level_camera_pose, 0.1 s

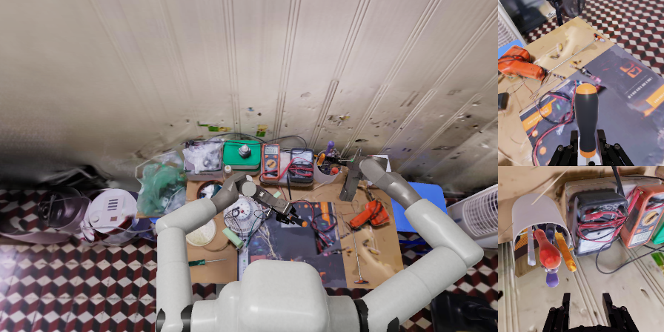R 334 1083 543, -27 80 54, -94 -33 1, 41. L 177 1195 324, 74 57 -35, -53 19 -82, 24. Camera 1361, -1 90 43, 100 1 0
R583771386473580554406467501041 L544799331574557465447519418024

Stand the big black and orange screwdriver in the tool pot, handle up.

R579770372453570554416445498050 L548793346580556480472507404000
